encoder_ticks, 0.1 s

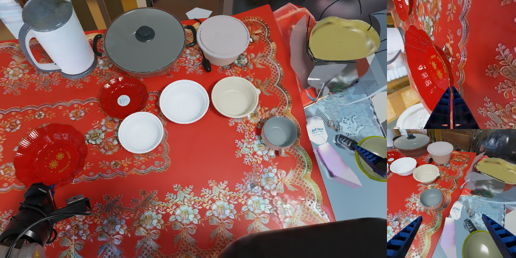R joints 18 -37 -43 -117 97 -70 48, 337 -411 234, 73 31 -61, 40 -92 2, 101. L joints 17 29 11 -111 -145 -44 4, 362 411 68, 71 2 -70, -70 -2 -71, 2. Camera 141 47 884, 39 -5 -92, -13 -99 0
2249,1624,1558,712,3155,1248,2598,101,2238,2379,2168,790,397,1547,2092,2

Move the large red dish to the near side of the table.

2249,1624,1558,712,3155,1248,2598,101,2238,2379,2170,788,397,1552,2093,0
